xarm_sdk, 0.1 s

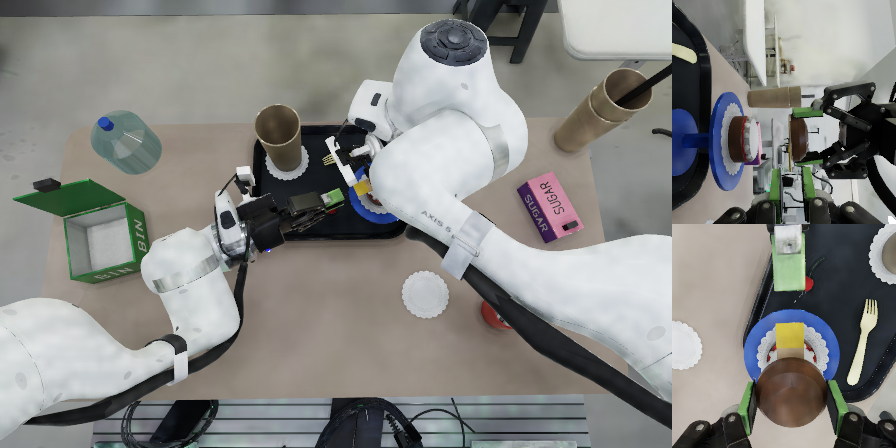R 584 -104 174, -5 10 -99, 91 40 0, 64. L 544 -13 164, 40 -91 -1, 0 -1 100, 20. Camera 314 -17 875, 25 1 -97, -1 -100 -1
right.set_servo_cartesian([584.5, -103.9, 174.4, -179.8, -6.1, 113.8])
right.set_gripper_position(630)
left.set_servo_cartesian([544.1, -12.9, 163.9, 90.7, -0.1, 23.9])
left.set_gripper_position(196)

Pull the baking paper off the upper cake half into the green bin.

right.set_servo_cartesian([584.7, -104.0, 174.5, -179.9, -6.1, 113.9])
right.set_gripper_position(628)
left.set_servo_cartesian([555.5, -35.9, 164.3, 90.2, -0.3, 23.8])
